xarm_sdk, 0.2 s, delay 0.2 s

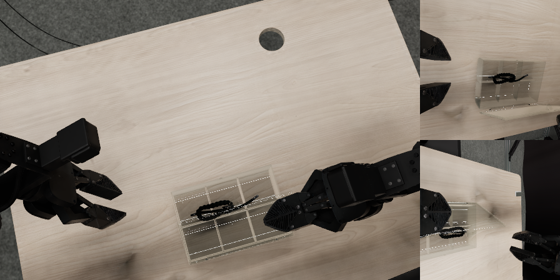R 232 -53 157, 0 74 -67, 100 -1 -1, 0. L 320 178 112, -23 -50 -84, -97 1 26, 35. Camera 156 66 956, 26 -7 -96, -27 -96 0
right.set_servo_cartesian([232.0, -52.7, 157.5, -179.5, -47.9, 89.3])
right.set_gripper_position(0)
left.set_servo_cartesian([319.7, 178.1, 111.7, 162.9, -29.0, -81.8])
left.set_gripper_position(275)

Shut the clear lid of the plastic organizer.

right.set_servo_cartesian([272.9, -51.3, 130.0, -179.7, -47.9, 89.4])
left.set_servo_cartesian([321.4, 188.4, 113.3, 163.0, -28.8, -81.6])
left.set_gripper_position(284)
